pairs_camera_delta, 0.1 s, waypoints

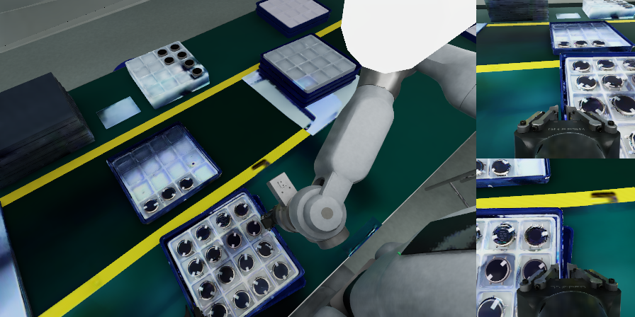R 81 165 714, -19 23 95, 84 -47 28, 14. L -118 363 603, -45 -29 84, 84 -47 28, 14. Camera 760, 0 -51 -86

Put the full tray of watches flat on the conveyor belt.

R: position x=-1 y=+2 z=+1 rotation rx=-0.2 ry=+0.0 rz=+0.1 grip=+1 | L: position x=-1 y=-1 z=+1 rotation rx=+0.2 ry=-0.3 rz=-0.4 grip=+1
